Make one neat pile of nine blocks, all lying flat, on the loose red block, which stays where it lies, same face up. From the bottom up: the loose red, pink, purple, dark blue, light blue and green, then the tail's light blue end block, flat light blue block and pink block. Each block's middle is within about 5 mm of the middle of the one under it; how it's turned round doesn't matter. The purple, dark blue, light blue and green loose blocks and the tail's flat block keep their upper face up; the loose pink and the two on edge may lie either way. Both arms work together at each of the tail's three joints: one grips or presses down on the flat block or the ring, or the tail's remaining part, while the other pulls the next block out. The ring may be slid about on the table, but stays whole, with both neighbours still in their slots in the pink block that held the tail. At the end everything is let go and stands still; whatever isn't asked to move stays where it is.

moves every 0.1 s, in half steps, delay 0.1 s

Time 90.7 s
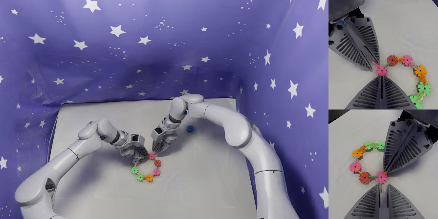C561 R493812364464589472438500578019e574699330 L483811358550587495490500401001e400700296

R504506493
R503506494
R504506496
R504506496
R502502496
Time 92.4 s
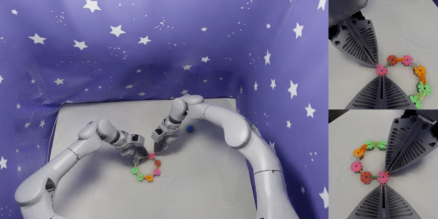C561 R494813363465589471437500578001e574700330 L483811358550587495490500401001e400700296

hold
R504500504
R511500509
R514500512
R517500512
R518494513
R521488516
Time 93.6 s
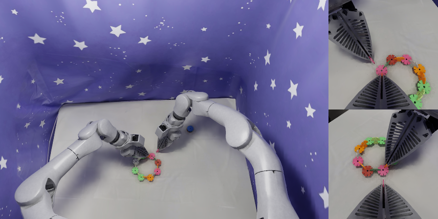C561 R498812366465589471437501578001e575701330 L483811358550587495490500401001e400700296

R501498504
hold
hold
hold
hold
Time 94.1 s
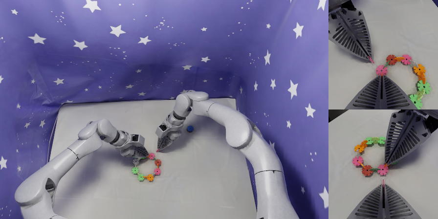C561 R498812367465589471437500578001e576699330 L483811358550587495490500401001e400700296

R514500512513510496500
R522500515517514495500
R551494529527524488500
R562496540539532486500
R574492543544534483500
R574490543543534482500
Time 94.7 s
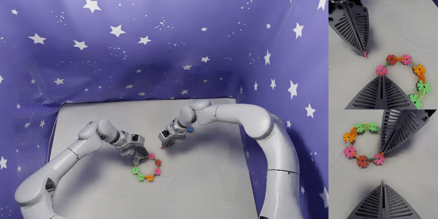C561 R506812372468595498451485586001e587681331 L483811358550587495490500401001e400700296

R572494539542534483500
R571498535542534483500
R571502529540534481500 Le501488507
R543508514523518489500 Le501488507
R524522494506506495500
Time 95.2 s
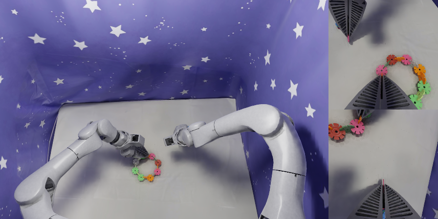C561 R520810383485591539473458587001e588673331 L483811358550587495490500401001e400699297

R513518496
R513512496
R511508498499502499535 L500500500500500500529
R511506498499502499535 L500500500500500500529
R511506498499502499523 L500500500500500500519
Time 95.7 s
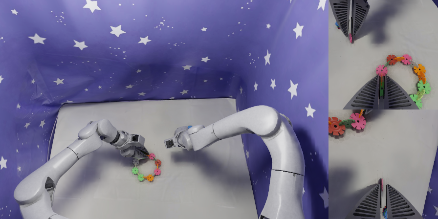C561 R521812382486590541473457586022e588675331 L483811358550587495490500401018e400699297

R510506496
R510506496
R506504497
R504502499
R504492496 L500484500
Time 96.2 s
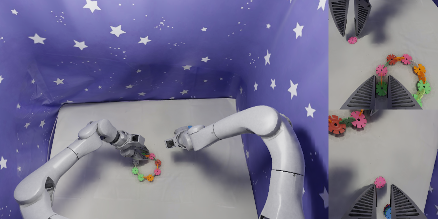C561 R522812382487590541474457586034e588675331 L483811358550587495490500401029e400698297

R505482490 L500468500
R500488497479498492500 L496448501
R494500508457498486500 L490436501
R481500526455498487500 L489436502
R481504523458498487500 L487442501
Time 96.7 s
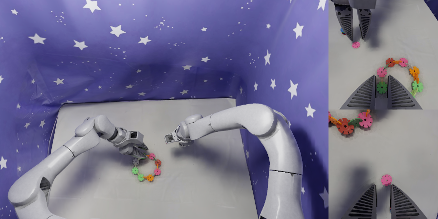C561 R524812380494598521472478594034e583674332 L482801358550587495490500401029e398694295

R485510514469498491500 L490456501
R487510509480498494500 L493470501
R491508503490496498500 L497484500
R493504501 L500492500
hold
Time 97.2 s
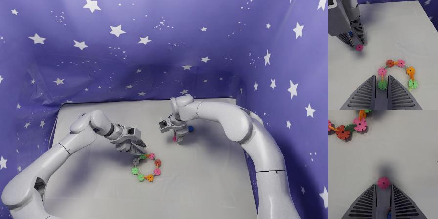C561 R521814382499600500471500596034e572682333 L480794359550587496490501401029e397690294

hold
hold
hold
hold
hold
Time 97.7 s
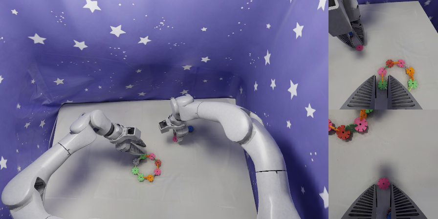C561 R521814382499600500470500595034e572682333 L480793359550587495490500400029e397690294

R497508500
R494514500
R493518498
R493518498
R496514498
R499510499
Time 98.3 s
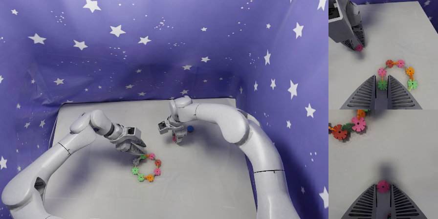C561 R520817382499600500470500595034e570685332 L480793359550587495490500401029e397690294

R500506500
R501506501
R500504503
hold
R501504501501500499495
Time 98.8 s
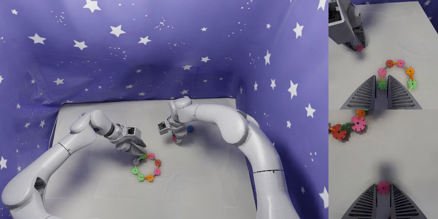C561 R520818382499600499470500595034e570686332 L480793359550587495490500401029e397690294

R501504501501500499495
R501504501501500499495
R503498503501502499495
R503498503500502500495
R504496502500502500495
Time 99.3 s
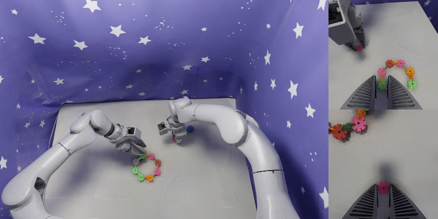C561 R520818382500600500470500595029e570686332 L480793359550587495490500401029e397690294

R504482502500502500509
R501468501
R501460504
R501460504
R519464518
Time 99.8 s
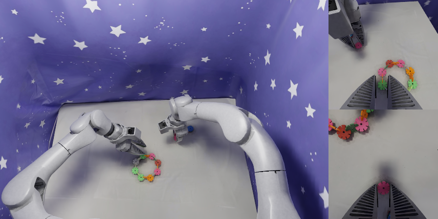C561 R521813382500600499470501595029e571682333 L480793359550587495490500401029e397690294

R537470531
R558476544
R569480550
R569484550
R568486549
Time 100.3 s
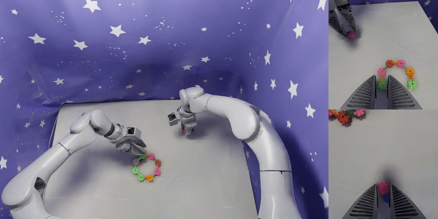C561 R533808390500600499470501595029e577680333 L480793359550587495490500401029e397690294

R543500531
R519512512
R504510502
R503504500
hold
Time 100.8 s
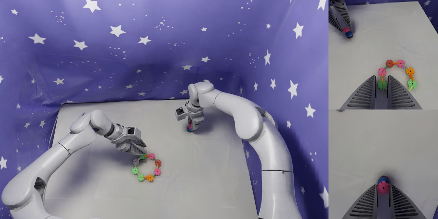C561 R540808395500600500470500596029e581682332 L480793359550587495490500401029e397690294

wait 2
R499506499
R497512500
R494514500
R494512500
R496508501
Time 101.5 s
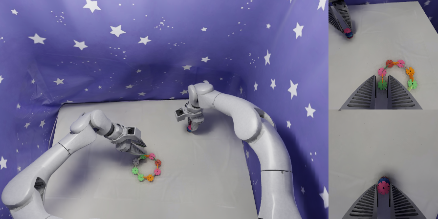C561 R540810395500600499471501596029e580683332 L480793359550587495490500401029e397690294

R496506504
R493508504
R491508503
R494508503
R496506504
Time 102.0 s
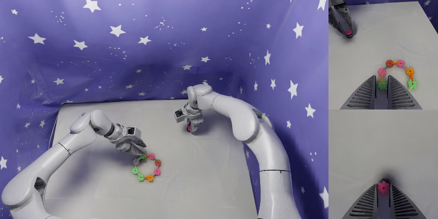C561 R540812394500600499471501596029e579685332 L480793359550587495490500401029e397690294

R496504504
R494500503
R496500504
R496498504
R496498504
R494498503
R496498501
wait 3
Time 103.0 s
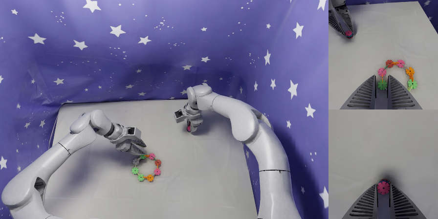C561 R539813395500600499470501596029e579686332 L480793359550587495490500401029e397690294

hold
hold
hold
R501500501501500499514
R501500501501500499506
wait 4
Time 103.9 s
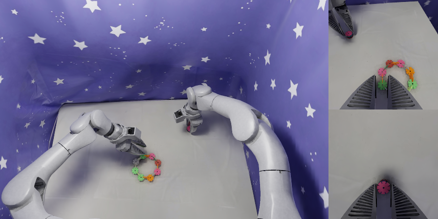C561 R539813395500600500470500596035e579685332 L480793359550587495490500401029e397690294

hold
R500488500
R500476500
R501456501500500500507
R501442499499502501507
R499440499499502501511
R496442498500500503507
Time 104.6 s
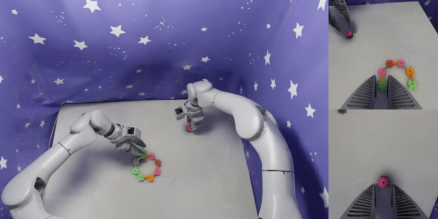C561 R540804395501600500470500595042e580679332 L480793359550587495490500401029e397690294

R494458497500500503506
R497470497
R496486496
R496494496
R495498494
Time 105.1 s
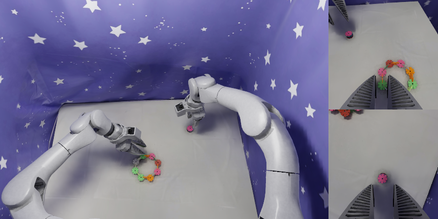C561 R540797396500600501470499595049e582673332 L480793359550587495490500401029e397690294

R495498494
R495500494
R499500496
hold
hold
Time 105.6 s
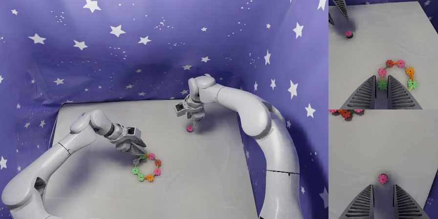C561 R539797395500600500470499595049e582672332 L480793359550587495490500401029e397690294

hold
hold
hold
hold
hold
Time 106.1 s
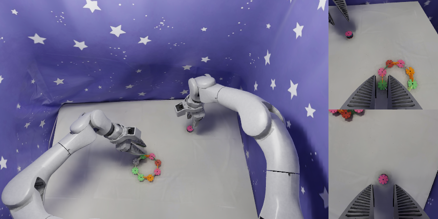C561 R539797395500600500470500595049e582672332 L480793359550587495490500401029e397690294

hold
hold
hold
hold
hold
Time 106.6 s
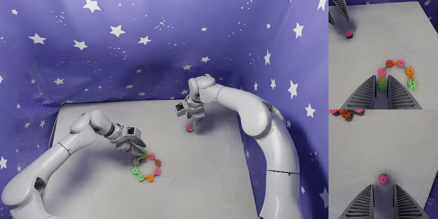C561 R539797395500600500470500595049e582672332 L480793359550587495490500401029e397690294

hold
hold
hold
hold
hold
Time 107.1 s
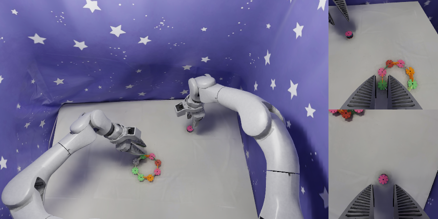C561 R539797395500600500470500595049e582672332 L480793359550587495490500401029e397690294

done
